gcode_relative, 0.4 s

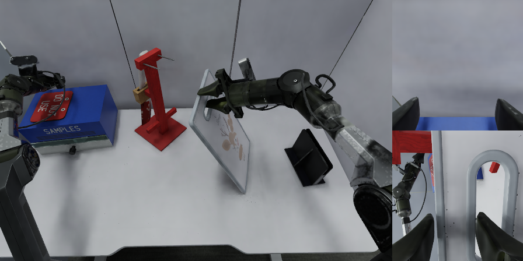R 415 -26 310, 34 84 -43, -9 -43 -90, 36. L 635 535 205, 85 11 -52, 12 -99 0, 69. Camera -11 -10 699, 63 2 -78, 1 -100 -2

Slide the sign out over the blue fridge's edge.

T1 G91 G1 X25.0 Y6.6 Z24.5 A11.8 B-2.3 C-8.0 S0.0
T2 G91 G1 X0.0 Y-0.2 Z-0.3 A0.0 B0.0 C0.0 S69.6
